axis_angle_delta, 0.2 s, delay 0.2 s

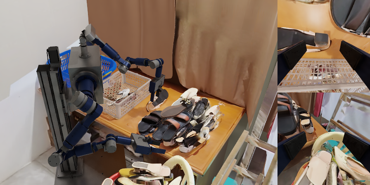R 395 -405 163, 94 -1 -35, 9 -96 27, 86. L 469 151 118, -10 -1 -100, -64 -77 7, 78. Camera 113 -1492 1312, 12 82 -56, 99 -14 0

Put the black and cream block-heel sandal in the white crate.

right rotation: -0.78 -0.61 -0.13 0.1
left position: 0.2 0.0 -2.3; rotation: 0.12 0.02 0.99 0.5; gripper: 7.3
